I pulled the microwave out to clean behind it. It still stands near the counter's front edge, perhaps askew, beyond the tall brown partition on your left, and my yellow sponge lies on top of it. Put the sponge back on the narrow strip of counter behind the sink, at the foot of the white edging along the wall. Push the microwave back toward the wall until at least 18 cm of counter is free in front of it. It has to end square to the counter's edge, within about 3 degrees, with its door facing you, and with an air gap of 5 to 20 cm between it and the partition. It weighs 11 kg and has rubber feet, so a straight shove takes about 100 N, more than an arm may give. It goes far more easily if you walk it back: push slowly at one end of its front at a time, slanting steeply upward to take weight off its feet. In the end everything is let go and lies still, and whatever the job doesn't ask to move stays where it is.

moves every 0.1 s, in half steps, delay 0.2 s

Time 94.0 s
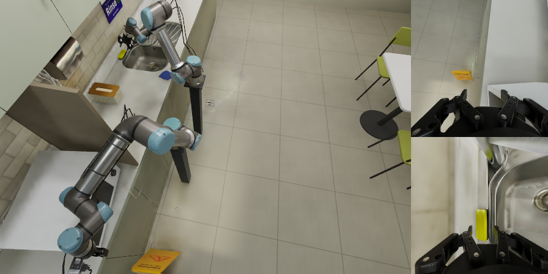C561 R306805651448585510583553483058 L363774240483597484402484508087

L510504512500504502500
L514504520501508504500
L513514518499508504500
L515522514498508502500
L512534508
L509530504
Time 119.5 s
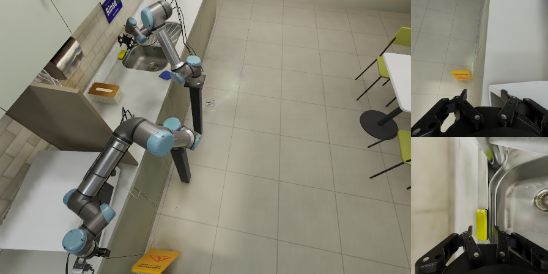C561 R306805651448585510583553483058 L362781240483597485402484511087

L480486504
L478486504
L478486504
L478484502
L478484502
L478484502
L478484502
L478486502
L478486504
L478486504
L478488504
L478488502
L478488502
L478488502
L478488502
L478488504
L478488504
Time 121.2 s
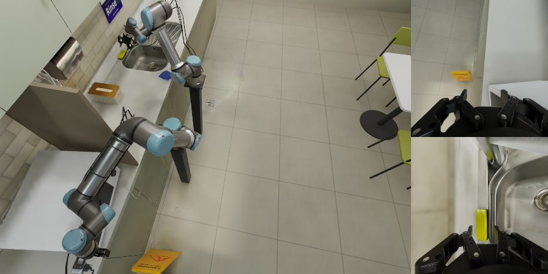C561 R306805651448585510583553483058 L362781239482597485402484511087

L478490504
L478490504
L478490504
L478490504
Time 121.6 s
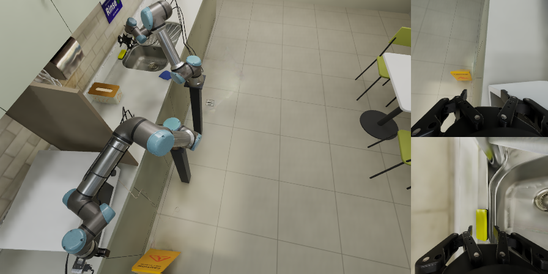C561 R306805651448585510583553483058 L362781239482597485402484511087

L478490504
L478490502
L478490502
L476488502
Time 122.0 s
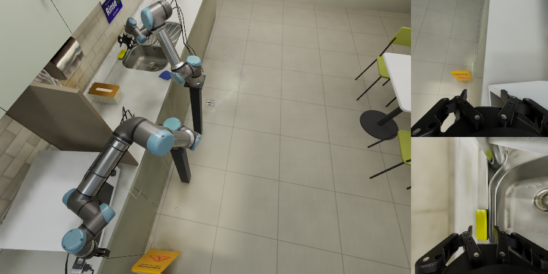C561 R306805651448585510583553483058 L362781240483597485402484511087

L476488502
L476488502
L476488502
L500500500500500500500
hold
